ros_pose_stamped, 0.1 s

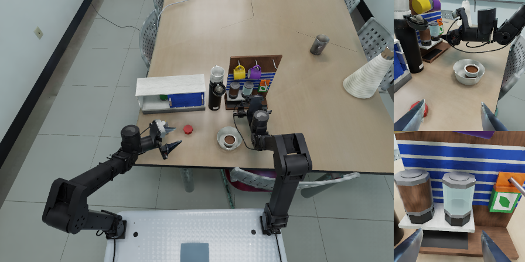R 529 -280 119, 99 2 -16, 2 -100 0, 63. L 327 59 175, 39 -90 -20, -92 -39 0, 62. Camera -88 -31 921, 50 0 -87, -3 -100 -2
right_pose: {position: {x: 0.5290, y: -0.2803, z: 0.1189}, orientation: {x: -0.762, y: -0.008, z: -0.647, w: 0.004}}
right_gripper: {position: 0.0626}
left_pose: {position: {x: 0.3265, y: 0.0587, z: 0.1751}, orientation: {x: 0.647, y: -0.426, z: 0.528, w: 0.348}}
left_gripper: {position: 0.0619}

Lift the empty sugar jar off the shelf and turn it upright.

right_pose: {position: {x: 0.5442, y: -0.2831, z: 0.1192}, orientation: {x: -0.756, y: -0.001, z: -0.654, w: 0.000}}
right_gripper: {position: 0.0633}
left_pose: {position: {x: 0.3261, y: 0.0584, z: 0.1747}, orientation: {x: 0.646, y: -0.429, z: 0.527, w: 0.348}}
left_gripper: {position: 0.0632}
